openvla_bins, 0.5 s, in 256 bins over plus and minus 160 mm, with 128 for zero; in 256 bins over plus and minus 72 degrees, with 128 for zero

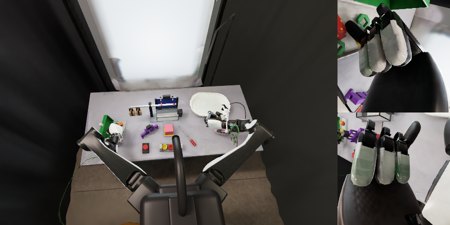R 305 12 1201, 6 -28 96, 98 -18 -12, 32, tips 33 98 73, 37 44 79, 25 72 2, 41 69 -11, 56 66 -23. L -397 176 1269, 0 46 89, 6 -89 46, 27, tips 29 -99 73, 31 -50 80, 11 -76 7, 25 -76 -5, 40 -76 -18. Camera 1219, 1 -50 -87

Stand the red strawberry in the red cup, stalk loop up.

53 122 99 104 108 137 65 128 127 128 128 129 128 128 128 128 128 128 128 128 128 128 127 126 125 128 128 127 0 128 128 128 128 128 128 128 128 128 128 128 128 128 128 128
